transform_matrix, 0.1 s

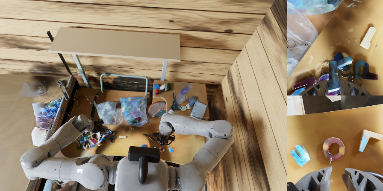R 270 -122 67, -21 0 -98, 19 98 -4, 19. L 323 300 65, 20 -44 -88, -83 -54 8, 12. Camera -99 -3 1283, 52 3 -85, 8 -100 1
right matrix: -0.959 0.192 -0.210 0.270 0.196 0.981 0.003 -0.122 0.206 -0.039 -0.978 0.067; gripper: 0.019
left matrix: 0.515 -0.835 0.196 0.323 -0.717 -0.544 -0.436 0.300 0.470 0.084 -0.878 0.065; gripper: 0.012

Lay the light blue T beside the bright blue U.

right matrix: -0.875 0.465 -0.134 0.269 0.456 0.885 0.093 -0.093 0.161 0.020 -0.987 0.071; gripper: 0.018
left matrix: 0.440 -0.852 0.283 0.309 -0.675 -0.522 -0.522 0.228 0.592 0.039 -0.805 0.070; gripper: 0.005
